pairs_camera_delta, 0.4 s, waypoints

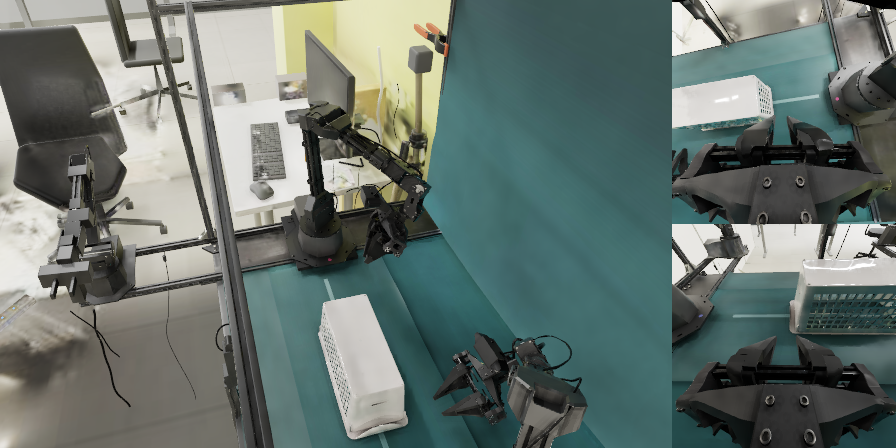R 224 378 1014, -87 49 7, -28 -59 76, 33. L 78 80 1195, -58 73 37, -14 -53 83, 20. Camera 1009, 0 -77 -64

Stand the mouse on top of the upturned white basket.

R: position x=+2 y=-16 z=-11 rotation rx=+1.7 ry=+0.2 rz=-0.5 grip=+1 | L: position x=-129 y=-36 z=+17 rotation rx=+2.7 ry=+23.5 rz=-12.4 grip=+52
